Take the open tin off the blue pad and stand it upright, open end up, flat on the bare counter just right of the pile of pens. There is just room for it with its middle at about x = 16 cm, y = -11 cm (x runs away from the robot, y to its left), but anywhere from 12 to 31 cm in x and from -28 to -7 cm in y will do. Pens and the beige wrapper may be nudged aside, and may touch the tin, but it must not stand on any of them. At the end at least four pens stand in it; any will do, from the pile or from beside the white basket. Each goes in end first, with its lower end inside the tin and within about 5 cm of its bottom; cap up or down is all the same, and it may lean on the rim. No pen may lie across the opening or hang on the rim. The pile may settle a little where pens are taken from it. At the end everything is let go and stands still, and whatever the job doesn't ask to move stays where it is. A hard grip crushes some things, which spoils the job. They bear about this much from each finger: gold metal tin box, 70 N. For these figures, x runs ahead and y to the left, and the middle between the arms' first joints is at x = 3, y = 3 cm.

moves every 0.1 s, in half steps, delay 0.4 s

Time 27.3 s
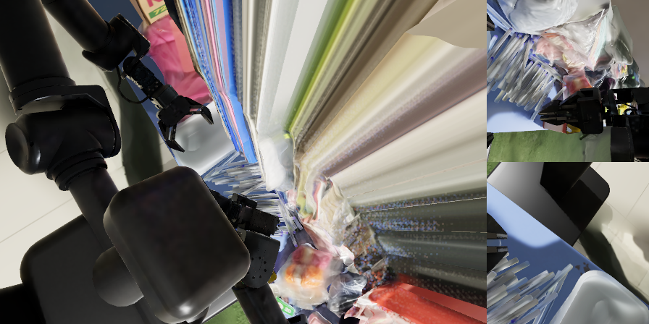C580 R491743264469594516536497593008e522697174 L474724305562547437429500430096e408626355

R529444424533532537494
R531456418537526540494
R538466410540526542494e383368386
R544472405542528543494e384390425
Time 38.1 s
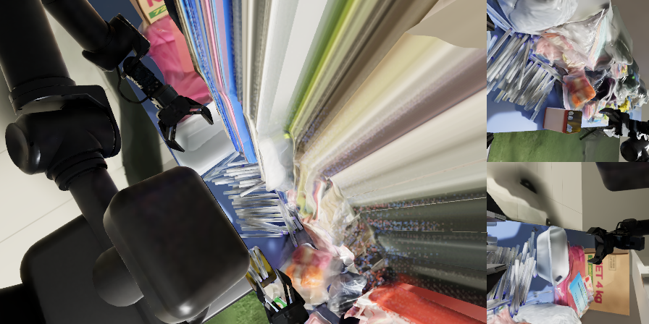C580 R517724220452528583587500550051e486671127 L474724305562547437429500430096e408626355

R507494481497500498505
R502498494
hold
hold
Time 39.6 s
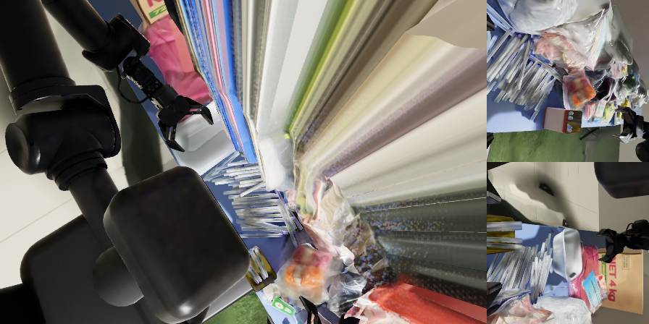C580 R524719207454537580587500550080e487661121 L474724305562547437429500430096e408626355

done
